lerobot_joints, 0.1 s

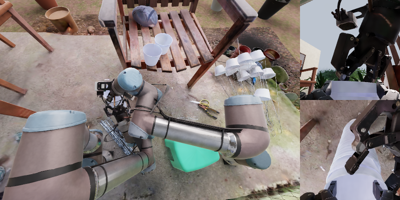R joints -16 -135 -45 -55 84 9, 410 359 311, 26 52 -81, -90 44 0, 67. L joints 7 -74 131 5 -30 -57, 382 347 315, 84 33 44, 38 -93 -1, 82. Camera 136 154 844, 38 -4 -93, -5 -100 3
{"right_j1.pos": -16.0, "right_j2.pos": -134.7, "right_j3.pos": -45.1, "right_j4.pos": -55.5, "right_j5.pos": 84.2, "right_j6.pos": 9.0, "right_grip.pos": 77, "left_j1.pos": 6.7, "left_j2.pos": -73.6, "left_j3.pos": 130.8, "left_j4.pos": 5.0, "left_j5.pos": -30.3, "left_j6.pos": -57.3, "left_grip.pos": 94}

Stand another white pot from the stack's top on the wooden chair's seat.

{"right_j1.pos": -15.9, "right_j2.pos": -134.7, "right_j3.pos": -45.0, "right_j4.pos": -55.4, "right_j5.pos": 84.4, "right_j6.pos": 8.7, "right_grip.pos": 100, "left_j1.pos": 5.7, "left_j2.pos": -73.7, "left_j3.pos": 131.3, "left_j4.pos": 3.6, "left_j5.pos": -30.7, "left_j6.pos": -55.7, "left_grip.pos": 100}
